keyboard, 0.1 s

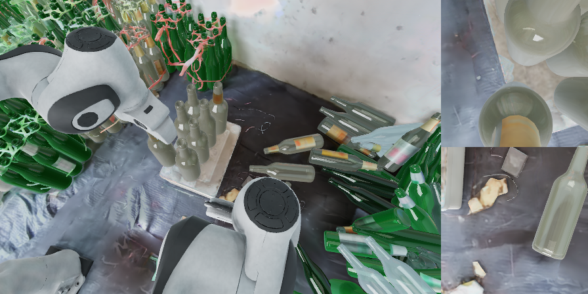R 69 542 39, 2 100 -1, 96 -2 -29, 78. L -199 499 280, 0 100 0, 83 0 -55, 53. Camera 866, 0 91 41, 100 0 0

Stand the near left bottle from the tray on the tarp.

L> x42
